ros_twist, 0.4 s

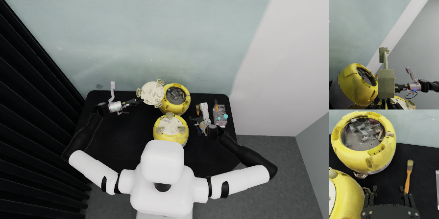R 513 -189 175, 75 30 -60, 30 -95 -9, 52. L 544 159 310, 34 -94 0, -77 -28 57, 4. Camera -179 -13 1346, 53 2 -85, 4 -100 0

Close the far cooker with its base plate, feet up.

right_twist: {linear: {x: -0.052, y: 0.176, z: 0.204}, angular: {x: 0.04, y: -0.04, z: 0.46}}
right_gripper: {position: 0.065}
left_twist: {linear: {x: 0.002, y: -0.046, z: 0.028}, angular: {x: 0.71, y: -1.71, z: 0.14}}
left_gripper: {position: 0.000}
